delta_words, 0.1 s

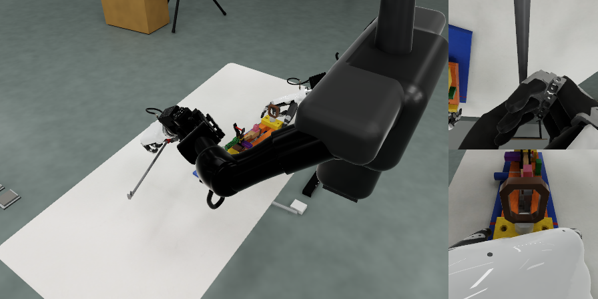R 183 798 1091, -56 52 -65, -76 0 66, 87, tips -34 88 226, -23 191 198, -40 120 158, -60 125 150, -80 130 142. L -184 726 896, 20 74 64, -95 -1 31, 17, tips 36 128 221, 32 162 207, 41 123 159, 61 128 151, 82 134 144. Camera 841, 0 65 76, 100 0 0

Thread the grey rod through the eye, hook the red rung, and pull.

R right 0 open 6t500501500i500500500l500500500 L right 8 up 2 away 2 tipaway 2 tipright 3 close 17t500500500i500500500
